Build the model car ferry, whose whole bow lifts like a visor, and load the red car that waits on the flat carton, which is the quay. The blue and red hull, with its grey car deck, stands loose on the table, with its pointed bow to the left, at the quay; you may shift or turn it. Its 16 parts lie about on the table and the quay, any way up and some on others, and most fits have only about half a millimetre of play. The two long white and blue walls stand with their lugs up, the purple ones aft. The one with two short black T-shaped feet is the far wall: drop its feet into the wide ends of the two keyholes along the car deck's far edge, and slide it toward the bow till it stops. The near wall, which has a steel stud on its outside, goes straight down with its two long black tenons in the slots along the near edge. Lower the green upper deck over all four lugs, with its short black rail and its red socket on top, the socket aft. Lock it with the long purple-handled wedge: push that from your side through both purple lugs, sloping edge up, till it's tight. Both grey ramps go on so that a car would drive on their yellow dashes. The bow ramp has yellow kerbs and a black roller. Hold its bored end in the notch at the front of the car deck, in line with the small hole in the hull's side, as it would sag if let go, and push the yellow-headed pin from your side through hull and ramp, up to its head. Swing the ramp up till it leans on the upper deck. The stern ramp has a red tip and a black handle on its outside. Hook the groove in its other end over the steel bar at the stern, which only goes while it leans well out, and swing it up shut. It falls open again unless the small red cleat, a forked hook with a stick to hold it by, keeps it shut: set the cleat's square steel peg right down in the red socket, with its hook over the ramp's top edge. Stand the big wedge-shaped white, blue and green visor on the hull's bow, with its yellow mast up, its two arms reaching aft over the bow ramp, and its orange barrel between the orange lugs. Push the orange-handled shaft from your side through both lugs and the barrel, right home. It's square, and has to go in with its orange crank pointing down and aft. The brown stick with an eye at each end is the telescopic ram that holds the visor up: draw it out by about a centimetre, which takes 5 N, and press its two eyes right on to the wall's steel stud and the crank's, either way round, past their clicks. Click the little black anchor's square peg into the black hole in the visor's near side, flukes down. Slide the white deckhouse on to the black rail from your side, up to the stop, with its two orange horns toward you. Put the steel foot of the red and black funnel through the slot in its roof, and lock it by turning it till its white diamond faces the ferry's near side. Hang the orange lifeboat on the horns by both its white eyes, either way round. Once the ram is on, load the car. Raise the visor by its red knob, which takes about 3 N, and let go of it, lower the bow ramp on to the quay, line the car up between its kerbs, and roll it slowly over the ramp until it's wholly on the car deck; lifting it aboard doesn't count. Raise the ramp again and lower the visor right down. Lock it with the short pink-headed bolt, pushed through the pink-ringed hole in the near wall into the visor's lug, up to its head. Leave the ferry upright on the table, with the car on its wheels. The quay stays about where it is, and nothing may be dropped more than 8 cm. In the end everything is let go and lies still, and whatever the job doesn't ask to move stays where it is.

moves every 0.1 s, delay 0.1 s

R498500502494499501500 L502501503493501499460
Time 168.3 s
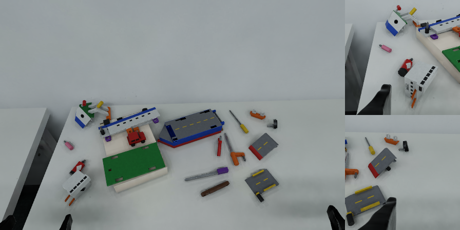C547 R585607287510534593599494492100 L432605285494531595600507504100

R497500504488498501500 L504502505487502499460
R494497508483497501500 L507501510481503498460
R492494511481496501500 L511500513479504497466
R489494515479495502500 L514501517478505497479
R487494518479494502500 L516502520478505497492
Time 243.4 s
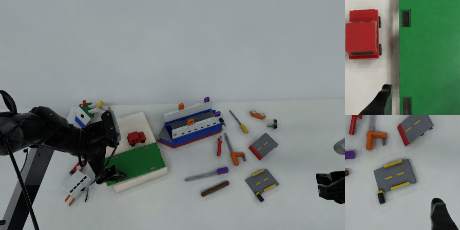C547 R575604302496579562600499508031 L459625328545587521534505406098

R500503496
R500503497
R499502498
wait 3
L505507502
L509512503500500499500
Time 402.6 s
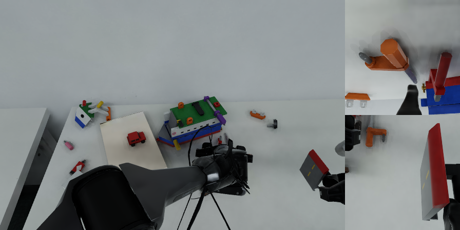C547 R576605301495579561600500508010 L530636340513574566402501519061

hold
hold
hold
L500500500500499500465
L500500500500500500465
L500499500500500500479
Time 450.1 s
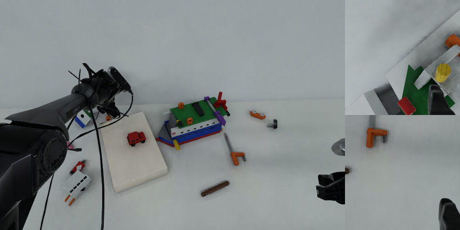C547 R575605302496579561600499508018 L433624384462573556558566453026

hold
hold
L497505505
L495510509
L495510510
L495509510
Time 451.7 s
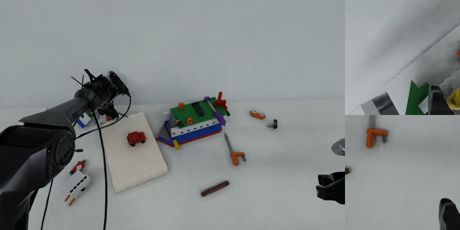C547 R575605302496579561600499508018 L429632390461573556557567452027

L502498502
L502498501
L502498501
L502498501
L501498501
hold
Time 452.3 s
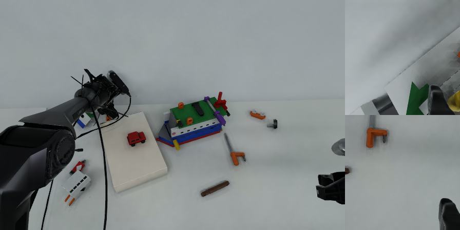C547 R575605302496579561600499508018 L429631390461573556558567453027

hold
hold
L500500500501499500473
L500499500501499500473
L500500500500499499486
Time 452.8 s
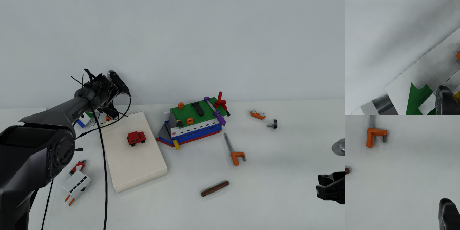C547 R575605302496579561600499508018 L429631390462573556559566454013

L500501499500500500487
L500500499500500501487
L500500499500500500487
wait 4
L502489499
L504478498
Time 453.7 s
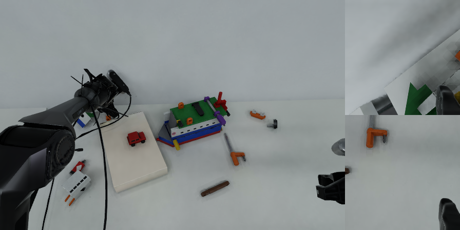C547 R575605302496579561600499508018 L429631390462573557559566454013

L512469494502500497490
L521460492506500493490
L536454487510500488490
L549454484512500484490
L556455483514500482490
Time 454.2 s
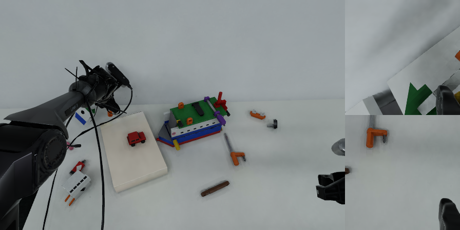C547 R575605302496579561600499508018 L437619385467573560565563458013

L558455482515500481490
L553462483513500482490
L548468485511501484490
L543473487509501485490
L542479486507501485490
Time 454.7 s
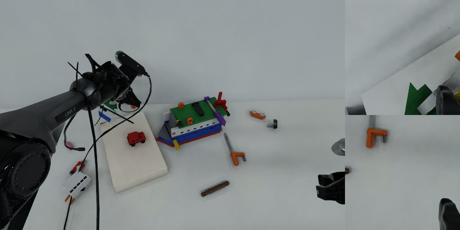C547 R575605302496579561600499508018 L457607378483569570579552468013

L544482486506501485490
L545485485506501484490
L546488485505501483490
L546491484504501483490
L544492485504502484490
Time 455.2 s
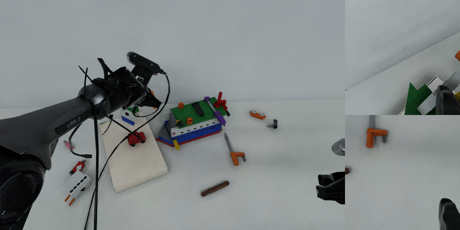C547 R575605302496579561600499508018 L474605371497568574588537470013

L532492490503502489490
L528492492503502490490
L526492493503501491490
L526492492503501490490
L524492493503501491490
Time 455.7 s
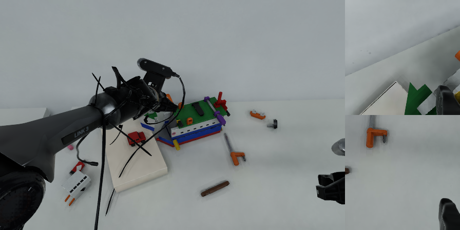C547 R575605302496579561600499508018 L484606367505567574592526470013

L520491495503502493490
L515490497503501495490
L511493498503501497490
L510495499502501497490
L509497499502502498490
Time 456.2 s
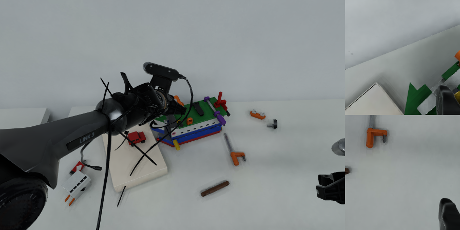C547 R575605302496579561600499508018 L489606365510565575594520471013

L510499499502502498490
L510501499502502498490
L509500499
L507499500
L506498501
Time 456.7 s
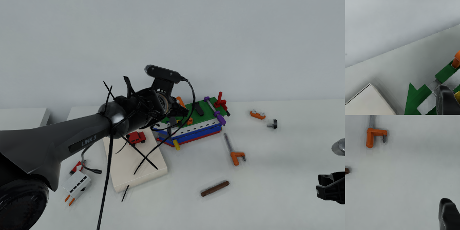C547 R575605302496579561600499508018 L491607364512564576594518470013

L505498501
L505498501
L505498501
L503498501
L502498501
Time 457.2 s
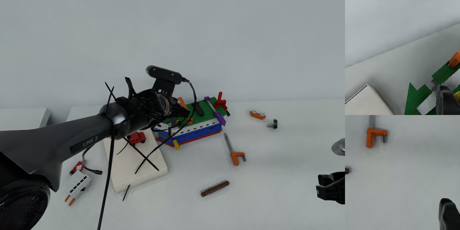C547 R575605302496579561600499508018 L492607364512564576593518469013

L501497501
L501498501
hold
hold
hold
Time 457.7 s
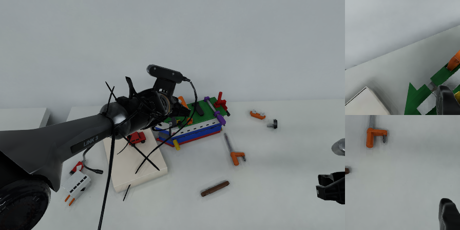C547 R575605302496579561600499508018 L492607365513563576594518469013

hold
L501501500
L501503500500499499490
L502503500
L501503500
L501503499
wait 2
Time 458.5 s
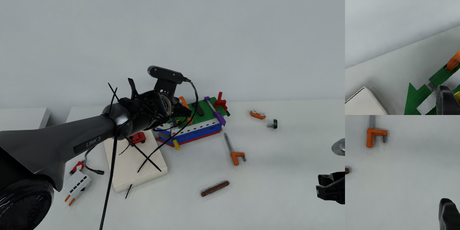C547 R575605302496579561600499508018 L493607365513563577594517470013

hold
L499502499
hold
L499502499
L499502499
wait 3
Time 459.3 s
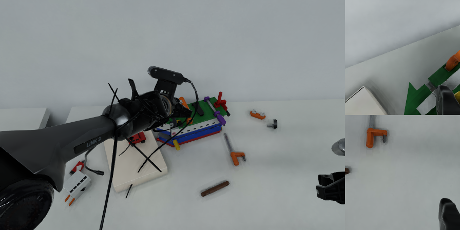C547 R575605302496579561600499508018 L493608364513563576594517470013

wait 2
L499500501
hold
L499503501
L500505500
L500507500
L500508500
L500506500
L501504500
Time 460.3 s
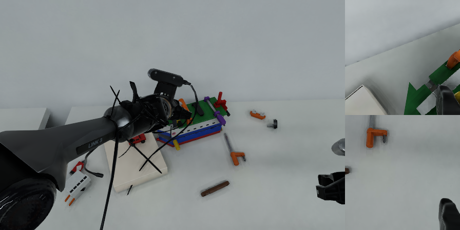C547 R575605302496579561600499508018 L493610365513563576594517470013

hold
hold
hold
hold
L500500500500501499490
L499500500
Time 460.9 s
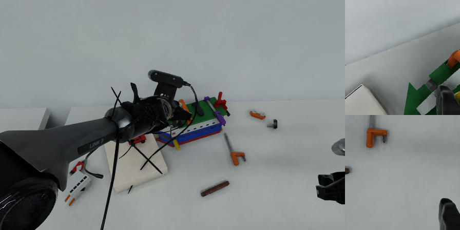C547 R575605302496579561600499508018 L493610365513563576594517470013

L500500498
L500499497
L498500499498499499490
L498500501495499498490
L498501502494500498490
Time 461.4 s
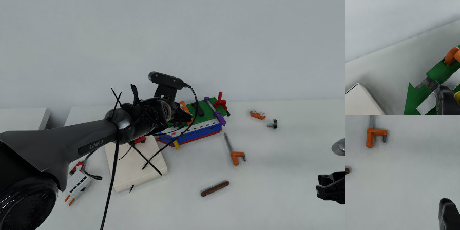C547 R575605302496579561600499508018 L493611364514564576594516469013

L497502503493500498490
L497503503494499498490
L497505503495499499490
L497506502497499499490
L496506502
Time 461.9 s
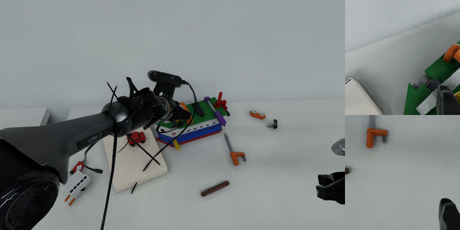C547 R575605302496579561600499508018 L493613364516569570594510468013

L497506502
L498506502
L498505501
L498503501
L498502501
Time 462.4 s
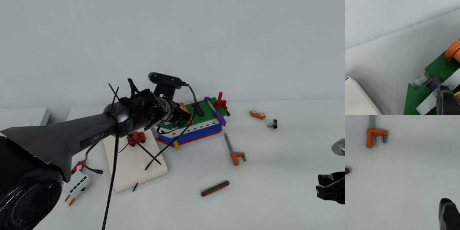C547 R575605302496579561600499508018 L493614365517570570594510468013

L498502501
L498502501
L498503500
L498502500
L498502500
L498502500
L498502500
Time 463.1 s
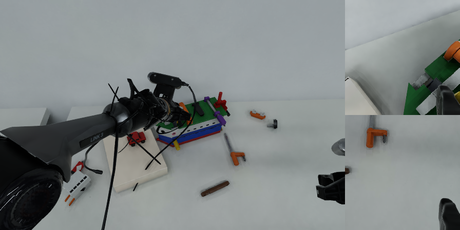C547 R575605302496579561600499508018 L493614365517569570594510468013

L498502500
L499502500
L499502500
L499502500
L499502500
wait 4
R491508508499499500512 L499501500499500501514
R482516516498499499512 L499501499499500501514
R475521523498500499507 L499501500499500501511
R474524527497500499500 L501496499
R475522527 L502497499
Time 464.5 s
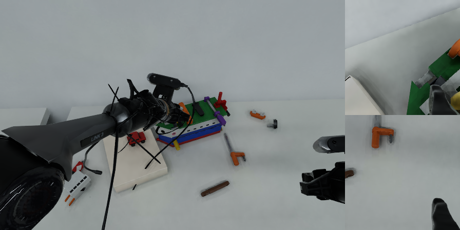C547 R569610307497582558600499507030 L493615365516570569594510468025

R473522527498499500500 L501491493
R472523526497499500500 L499485487
R472522525497499500500 L498482483
R472523525497498499500 L495480479501500498500
R471524525497498499500 L492481477
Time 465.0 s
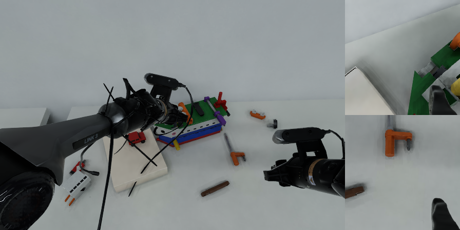C547 R560620316498585553600498508030 L490613362514571569594511469025

R472523524497498499500 L489483477501499498500
R473522523 L485485474501498497500
R474522522497499500500 L480487471500498497500
R474522522497499500500 L476489468500498498500
R477519518497498499500 L476489468500498497500
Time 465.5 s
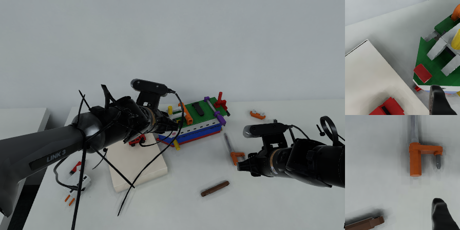C547 R549630327498587548600497509030 L482610348513573567595510471025

R480516514 L474489468500497497500
R484514511498499500500 L474490469500497496500
R489509506 L474490468500497496500
R494505503 L474491468500497497500
R496503499 L475491468500498497500
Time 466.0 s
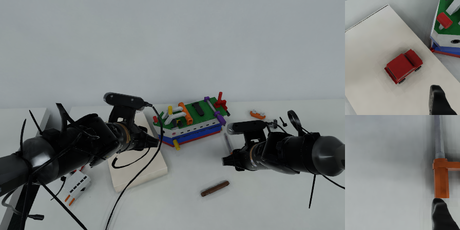C547 R544634332498588547600497509030 L470608334511575565597507476025

R497503499 L474492468500497497500
R497503498 L473493467499497497500
R497503498 L472493467499497498500
R498502499 L472494466499497499500
L472494466499497499500
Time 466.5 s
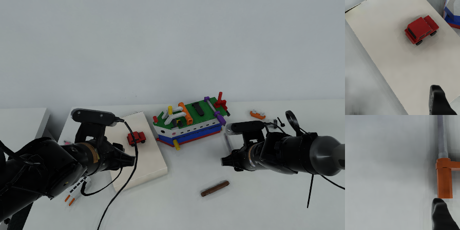C547 R543635331498589546599497510030 L459606321509577563598504480025

L472495466498497498500
L481496478
L483496479499499499500
L483496479500498499500
L481495477
